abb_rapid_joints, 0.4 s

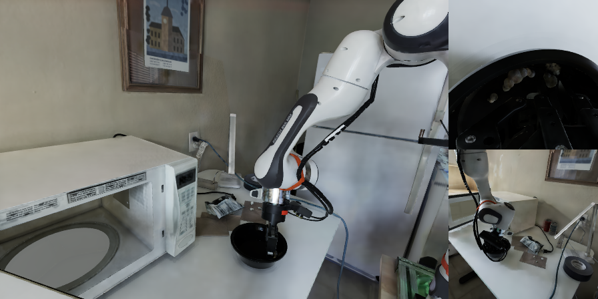R joints -15 21 11 -143 28 150 -58, 404 21 23, -16 32 -93, -42 84 36, 19. Camera 197 563 522, 58 -77 -27, -79 -61 6
MoveAbsJ [-15.4,20.6,11.3,-143.0,27.8,149.9,-57.7], vmax, fine, tool0;
g_MoveTo 19.2;

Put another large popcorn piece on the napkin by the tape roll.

MoveAbsJ [-15.6,21.6,11.5,-142.1,28.0,149.9,-58.0], vmax, fine, tool0;
